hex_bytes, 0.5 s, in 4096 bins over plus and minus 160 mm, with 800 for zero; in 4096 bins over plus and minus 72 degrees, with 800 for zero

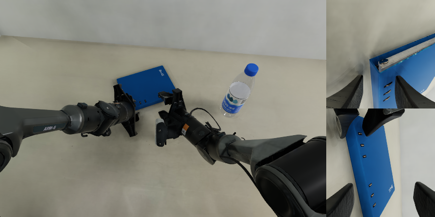R -1 543 332, -54 36 76, 2 -90 44, 63. L -101 596 349, 22 78 58, -30 -51 80, 35. Camera 622, 0 86 50, 100 0 0

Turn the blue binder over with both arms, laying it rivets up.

80080080080080080061785878187A800800800A83
